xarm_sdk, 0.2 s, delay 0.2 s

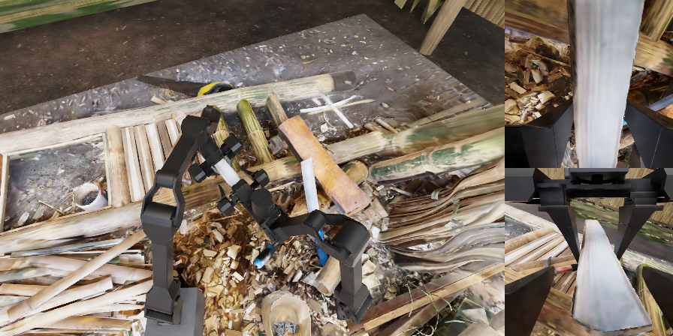R 377 80 328, 82 55 -12, 56 -78 26, 86. L 419 109 326, 8 -27 -96, 56 -78 27, 42. Camera -100 34 1100, 56 -3 -83, -3 -100 1
right.set_servo_cartesian([377.3, 79.7, 328.1, 113.9, -73.5, 100.9])
right.set_gripper_position(850)
left.set_servo_cartesian([419.2, 109.3, 326.4, 164.4, 5.2, 34.2])
left.set_gripper_position(415)

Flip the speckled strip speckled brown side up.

right.set_servo_cartesian([377.3, 79.7, 328.1, 113.6, -73.5, 101.2])
right.set_gripper_position(401)
left.set_servo_cartesian([419.3, 109.3, 326.5, 164.4, 5.2, 34.2])
left.set_gripper_position(0)
